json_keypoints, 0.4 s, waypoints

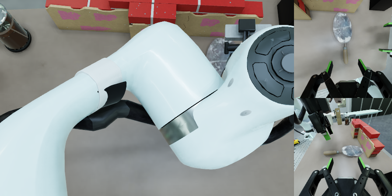R 492 -348 126, 17 91 -37, 98 -19 -1, 89. L 437 -187 135, 18 -20 -96, -10 -98 19, 89. Camera 300 5 650, 27 0 -96, -5 -100 -1
{"right": {"points": [471.2, -457.3, 170.7, 438.3, -337.5, 126.8, 545.4, -358.2, 125.3]}, "left": {"points": [415.2, -163.0, 250.3, 431.1, -240.8, 145.1, 442.3, -133.9, 124.6]}}

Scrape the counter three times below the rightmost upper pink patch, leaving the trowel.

{"right": {"points": [471.1, -457.4, 170.6, 438.0, -337.5, 126.7, 545.4, -358.4, 125.2]}, "left": {"points": [414.0, -163.6, 246.2, 428.7, -241.5, 140.8, 440.3, -134.7, 120.2]}}
